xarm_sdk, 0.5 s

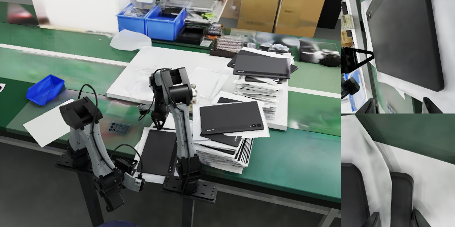R 293 -19 12, -19 0 -98, 98 5 -19, 25. L 12 0 41, 88 -30 -38, -36 13 -93, 37. Camera -739 -362 1007, 74 21 -64, 27 -96 0
right.set_servo_cartesian([292.9, -19.4, 12.3, -169.0, -0.7, 93.0])
right.set_gripper_position(215)
left.set_servo_cartesian([12.1, -0.3, 41.2, -112.3, 0.3, -108.9])
left.set_gripper_position(322)

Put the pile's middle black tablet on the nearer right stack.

right.set_servo_cartesian([306.5, -34.8, 52.9, -169.8, 4.2, 93.6])
right.set_gripper_position(214)
left.set_servo_cartesian([12.0, -0.2, 41.1, -112.3, 0.2, -108.9])
left.set_gripper_position(317)
